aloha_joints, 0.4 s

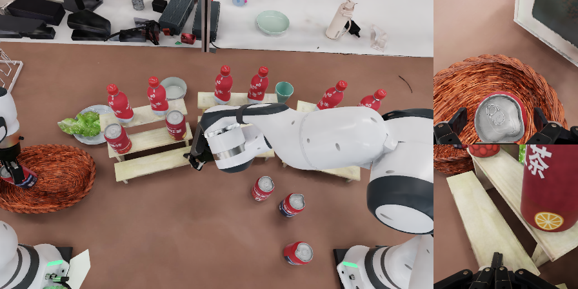R joints 49 34 10 -108 114 169 -133, 370 75 75, 14 70 -70, 98 -20 0, 0. L joints 25 -7 -16 -160 28 135 -146, 283 656 95, -31 32 -89, 72 70 0, 88. Camera -4 12 938, 44 -5 -90, 0 -100 5
[0.434, -0.130, -0.272, -2.791, 0.493, 2.354, -2.556, 0.99, 0.862, 0.591, 0.179, -1.892, 1.996, 2.956, -2.317, 0.00]

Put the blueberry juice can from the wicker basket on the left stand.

[0.434, -0.127, -0.269, -2.793, 0.492, 2.364, -2.553, 0.54, 0.862, 0.591, 0.178, -1.892, 1.996, 2.956, -2.317, 0.00]
